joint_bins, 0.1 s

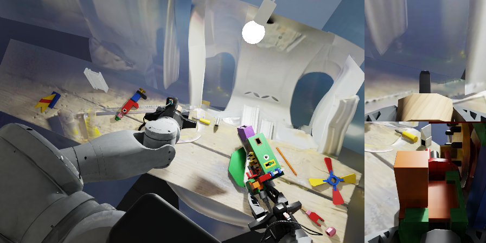R joints -101 -46 50 -88 18 -11 19, 287 -87 78, 45 73 -51, 85 -52 0, 36. L joints 102 -59 -57 -96 -59 7 53, 355 253 61, 60 26 -75, 42 -91 2, 36. Camera 78 26 972, 27 19 -94, 59 -81 0

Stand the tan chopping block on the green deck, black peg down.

130 128 128 130 128 127 132 0 121 119 117 117 101 147 147 0
